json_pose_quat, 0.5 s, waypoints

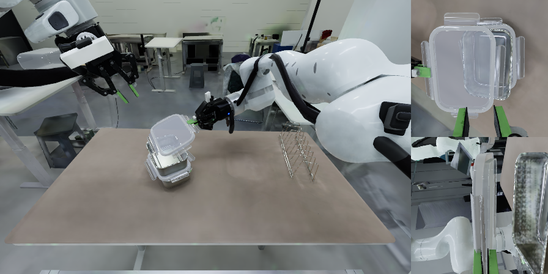R 513 63 215, -43 88 -21, 9 -19 -98, 4. L 404 218 372, 12 -35 -93, -48 80 -36, 27. Camera -40 22 566, 80 -2 -60, -1 -100 3
{"right": {"position": [0.513, 0.063, 0.215], "rotation": [0.614, -0.757, -0.173, 0.141], "gripper": 0.004}, "left": {"position": [0.404, 0.218, 0.372], "rotation": [0.013, -0.256, 0.948, -0.189], "gripper": 0.027}}

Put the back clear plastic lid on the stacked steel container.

{"right": {"position": [0.508, 0.081, 0.198], "rotation": [0.626, -0.741, -0.186, 0.156], "gripper": 0.000}, "left": {"position": [0.405, 0.218, 0.372]}}
